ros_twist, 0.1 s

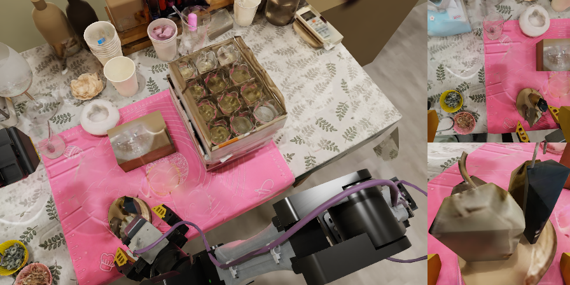R 167 197 16, 82 40 -41, 45 -89 2, 93. L 272 313 291, 43 -1 -90, 0 -100 1, 93. Camera 30 89 685, 35 -16 -92, -42 -91 0

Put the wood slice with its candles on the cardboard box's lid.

right_twist: {linear: {x: 0.000, y: 0.000, z: 0.000}, angular: {x: 0.00, y: 0.00, z: 0.00}}
right_gripper: {position: 0.093}
left_twist: {linear: {x: 0.000, y: 0.000, z: 0.000}, angular: {x: 0.00, y: 0.00, z: 0.00}}
left_gripper: {position: 0.093}
